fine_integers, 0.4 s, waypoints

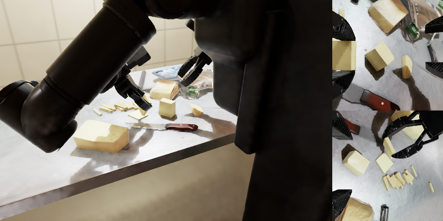R 376 -47 140, 24 59 -77, 93 -38 0, 86. L 373 104 84, 23 -64 -74, -95 1 -31, 53. Camera -426 426 504, 79 -40 -47, -45 -89 0
37557,-4727,13980,-21942,-14756,-7865,8634,37349,10405,8356,17858,-20305,9780,5343

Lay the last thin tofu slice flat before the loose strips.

37445,-5518,15273,-21851,-14777,-8009,9034,39351,13685,7612,14739,-26225,6580,5132
